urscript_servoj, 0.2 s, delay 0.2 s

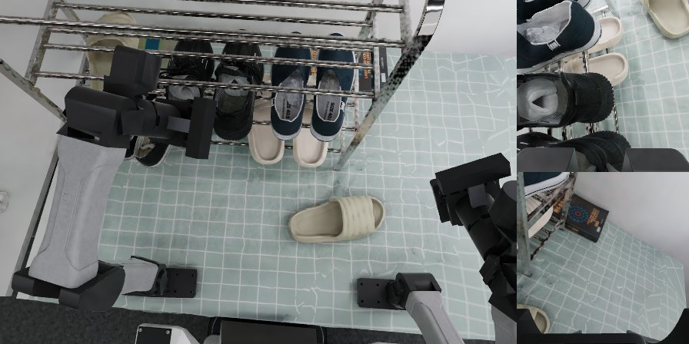R joints 3 44 67 -59 4 -27, 204 -323 282, 81 -2 -59, 26 -88 40, 49. L joints -13 87 107 -85 22 85, 306 207 301, 30 -47 -83, -91 13 -40, 9. Camera 23 48 915, 30 1 -96, 5 -100 0
servoj([0.0503, 0.7627, 1.1707, -1.0367, 0.0656, -0.4734]) # right
rq_move(87) # right
servoj([-0.2315, 1.5179, 1.8700, -1.4750, 0.3923, 1.4887]) # left
rq_move(225) # left

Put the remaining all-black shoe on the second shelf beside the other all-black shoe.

rq_move(86) # right
servoj([-0.2362, 1.5383, 1.9036, -1.3889, 0.4606, 1.4567]) # left
rq_move(255) # left
